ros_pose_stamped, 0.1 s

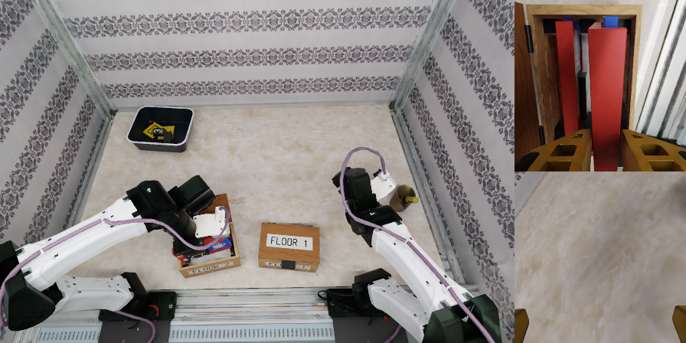R 278 -305 134, 73 -27 -62, -62 -63 -47, 90. L 120 127 151, 3 -16 -99, -98 -21 0, 16. Camera -167 -41 893, 56 2 -83, -1 -100 -3
right_pose: {position: {x: 0.2776, y: -0.3055, z: 0.1337}, orientation: {x: -0.793, y: 0.428, z: -0.430, w: 0.063}}
right_gripper: {position: 0.0904}
left_pose: {position: {x: 0.1201, y: 0.1267, z: 0.1512}, orientation: {x: 0.776, y: -0.625, z: 0.064, w: 0.053}}
left_gripper: {position: 0.0159}

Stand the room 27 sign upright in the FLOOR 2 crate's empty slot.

right_pose: {position: {x: 0.2774, y: -0.3055, z: 0.1335}, orientation: {x: -0.793, y: 0.428, z: -0.429, w: 0.062}}
right_gripper: {position: 0.0906}
left_pose: {position: {x: 0.1204, y: 0.1225, z: 0.1437}, orientation: {x: 0.775, y: -0.629, z: 0.041, w: 0.036}}
left_gripper: {position: 0.0000}
